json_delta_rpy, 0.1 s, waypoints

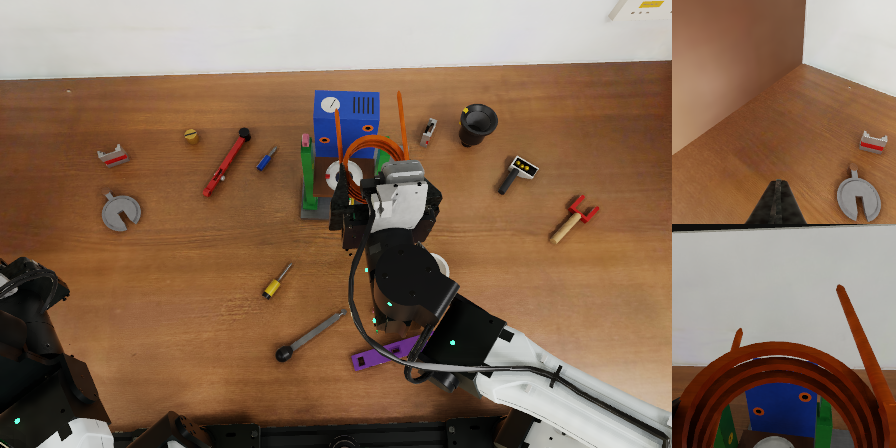R 329 -31 314, 99 8 -7, 7 -100 -4, 82. L 241 450 259, 73 61 -30, 65 -76 0, 2. Camera 70 30 787, 37 -2 -93, -3 -100 1

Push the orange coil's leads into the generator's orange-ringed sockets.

{"right": {"position": {"x": 15.7, "y": 18.7, "z": -53.5}, "rotation": {"roll": -0.7, "pitch": 4.5, "yaw": -2.2}, "grip": 0.41}, "left": {"position": {"x": 0.0, "y": 0.0, "z": -0.1}, "rotation": {"roll": 0.2, "pitch": 0.6, "yaw": -0.4}, "grip": 0.03}}
